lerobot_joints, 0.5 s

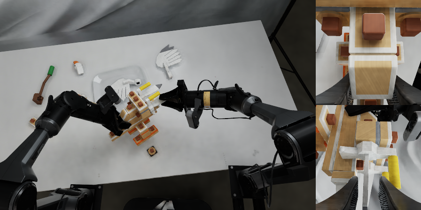R joints 14 94 -39 -78 -61 -34, 276 -32 197, 22 94 -24, 30 17 94, 23. L joints -7 86 -52 -40 61 61, 232 112 153, -3 -57 -82, -82 -45 34, 31. Camera -20 -13 840, 40 1 -92, -11 -99 -6
{"right_j1.pos": 14.1, "right_j2.pos": 94.2, "right_j3.pos": -39.3, "right_j4.pos": -78.2, "right_j5.pos": -60.9, "right_j6.pos": -34.1, "right_grip.pos": 24, "left_j1.pos": -7.4, "left_j2.pos": 86.0, "left_j3.pos": -52.3, "left_j4.pos": -39.6, "left_j5.pos": 61.4, "left_j6.pos": 60.9, "left_grip.pos": 31}

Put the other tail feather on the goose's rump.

{"right_j1.pos": 4.5, "right_j2.pos": 81.8, "right_j3.pos": -35.0, "right_j4.pos": -87.1, "right_j5.pos": -67.1, "right_j6.pos": -30.6, "right_grip.pos": 50, "left_j1.pos": -7.4, "left_j2.pos": 86.0, "left_j3.pos": -52.3, "left_j4.pos": -39.6, "left_j5.pos": 61.4, "left_j6.pos": 60.9, "left_grip.pos": 0}
